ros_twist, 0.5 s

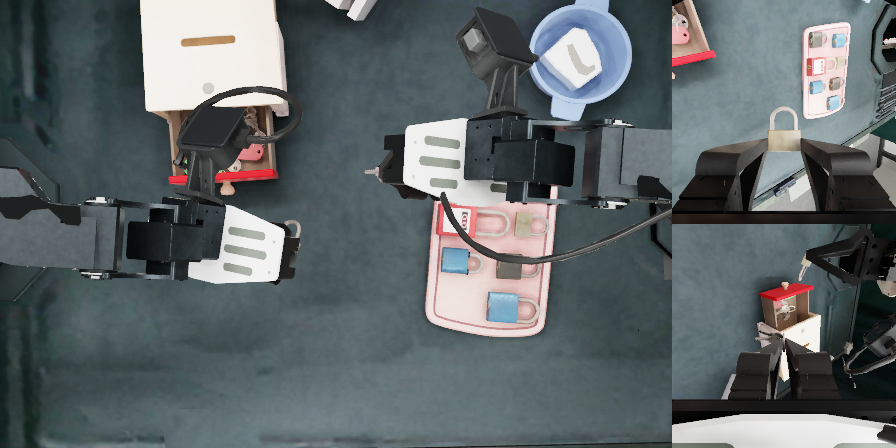R 32 -30 245, 4 63 -77, 5 77 64, 2. L -41 76 191, -9 -53 -85, -13 -84 53, 29. Camera -2 16 869, -2 0 -100, -1 -100 0

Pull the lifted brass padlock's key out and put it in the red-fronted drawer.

right_twist: {linear: {x: 0.031, y: 0.182, z: -0.041}, angular: {x: -0.35, y: -0.01, z: 0.09}}
right_gripper: {position: 0.000}
left_twist: {linear: {x: -0.066, y: 0.088, z: -0.023}, angular: {x: -0.28, y: -1.05, z: -1.78}}
left_gripper: {position: 0.000}
